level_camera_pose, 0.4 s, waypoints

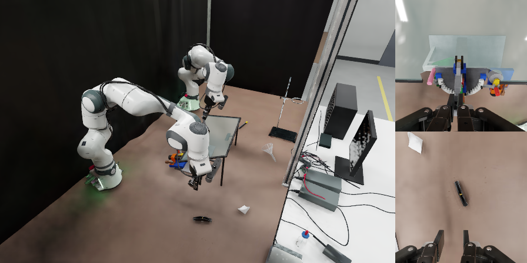R -1 842 707, -2 100 5, -46 4 -89, 30. L 47 774 1199, -23 97 9, -32 1 -95, 7. Camera 1122, 0 60 80, 100 0 0
R500711427498600505454504411030 L512694550477597509468501405007

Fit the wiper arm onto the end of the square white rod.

R500711427499600506455505411030 L512695550476597508468500405000
